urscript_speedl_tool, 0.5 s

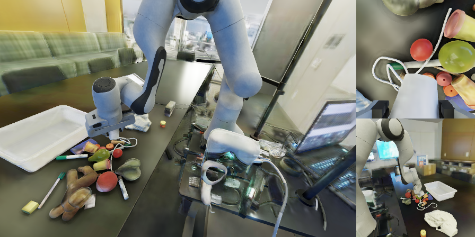R -242 459 537, -9 95 30, -81 10 -58, 51. Camera 587, 8 54 84, 99 -14 0

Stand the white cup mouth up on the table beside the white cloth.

speedl(in_tool([0.010, -0.139, 0.026, 0.13, -0.40, 0.07]), a=5)
rq_move(96)
